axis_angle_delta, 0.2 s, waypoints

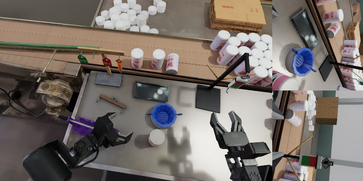R 366 -270 221, 98 19 -10, 20 -98 7, 60. L 293 106 162, 64 -55 -53, -65 -76 0, 95. Camera 156 37 785, 42 6 -90, 14 -99 0

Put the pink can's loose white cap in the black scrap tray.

right position: -5.3 3.2 -2.3; rotation: -0.19 0.52 0.83 13.8; gripper: 6.7
left position: -2.7 -4.9 -0.7; rotation: -0.04 -0.03 -1.00 12.9; gripper: 9.0
